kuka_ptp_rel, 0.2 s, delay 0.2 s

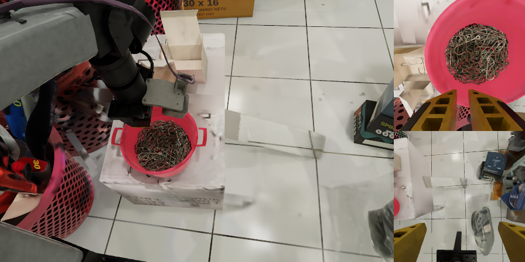R joints -12 77 97 -83 -6 -11, 273 -272 310, 46 2 -89, 1 -100 -1, 94. L joints -9 96 75 -67 1 76, 304 179 118, 4 -3 -100, -100 -8 -3, 14. Camera 65 3 547, 45 14 -88, 15 -99 -8

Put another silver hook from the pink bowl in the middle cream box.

L: PTP_REL {A1 0.26, A2 0.20, A3 -1.05, A4 0.64, A5 0.28, A6 0.54}
